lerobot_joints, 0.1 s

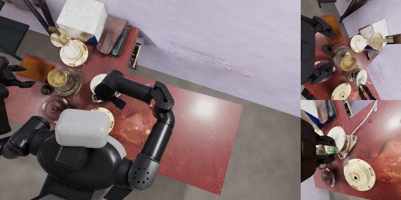R joints -78 -6 87 -96 72 -67 39, 313 154 148, 9 34 -93, -96 26 0, 26. L joints 28 35 58 -121 -16 48 -95, 269 546 229, 48 -28 -83, -50 -87 1, 92. Camera 135 -220 1307, 20 7 -98, 33 -95 0
{"right_j1.pos": -77.5, "right_j2.pos": -6.3, "right_j3.pos": 87.3, "right_j4.pos": -95.8, "right_j5.pos": 71.9, "right_j6.pos": -67.3, "right_j7.pos": 39.2, "right_grip.pos": 28, "left_j1.pos": 28.3, "left_j2.pos": 34.6, "left_j3.pos": 58.2, "left_j4.pos": -121.2, "left_j5.pos": -15.8, "left_j6.pos": 48.4, "left_j7.pos": -95.4, "left_grip.pos": 100}

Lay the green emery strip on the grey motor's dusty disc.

{"right_j1.pos": -77.6, "right_j2.pos": -6.2, "right_j3.pos": 87.3, "right_j4.pos": -95.7, "right_j5.pos": 71.8, "right_j6.pos": -67.3, "right_j7.pos": 39.2, "right_grip.pos": 0, "left_j1.pos": 28.3, "left_j2.pos": 34.6, "left_j3.pos": 58.2, "left_j4.pos": -121.2, "left_j5.pos": -15.8, "left_j6.pos": 48.4, "left_j7.pos": -95.4, "left_grip.pos": 100}
